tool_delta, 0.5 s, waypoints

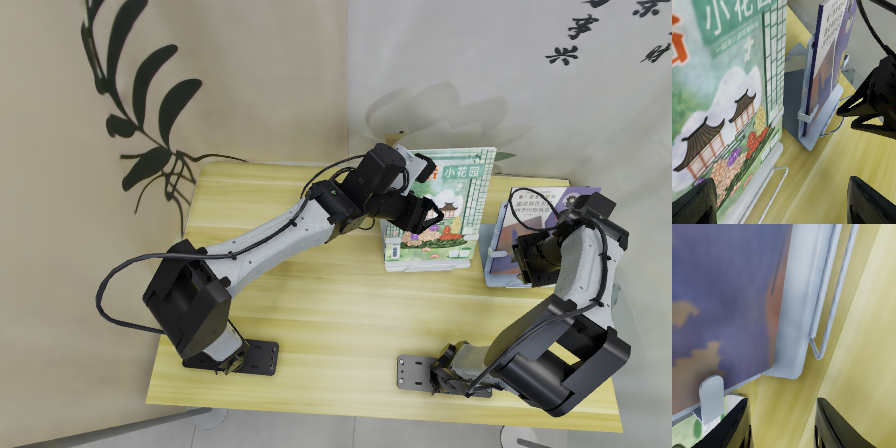R 408 764 225, 1 100 7, 18 7 -98, 33. L 186 654 311, 82 55 16, 50 -55 -67, 64. Camera 863, 2 92 39, 100 -2 0

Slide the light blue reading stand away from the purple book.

R497522521492496519499 L503548574474508507499
